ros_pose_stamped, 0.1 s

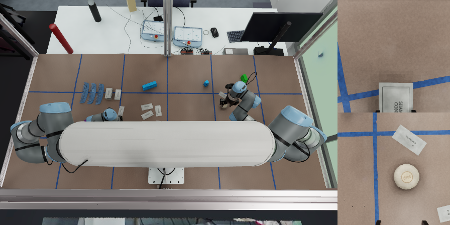R 427 -459 140, 0 0 -100, -5 -100 0, 58. L 281 367 39, 0 -1 -100, 98 -21 0, 45. Camera -160 4 1564, 35 -1 -94, -1 -100 1
right_pose: {position: {x: 0.4269, y: -0.4590, z: 0.1398}, orientation: {x: -1.000, y: 0.023, z: 0.000, w: 0.002}}
right_gripper: {position: 0.0584}
left_pose: {position: {x: 0.2812, y: 0.3665, z: 0.0394}, orientation: {x: 0.777, y: 0.630, z: 0.000, w: 0.003}}
left_gripper: {position: 0.0455}

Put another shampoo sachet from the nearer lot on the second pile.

right_gripper: {position: 0.0579}
left_pose: {position: {x: 0.2813, y: 0.3684, z: 0.0468}, orientation: {x: 0.776, y: 0.630, z: 0.000, w: 0.003}}
left_gripper: {position: 0.0236}
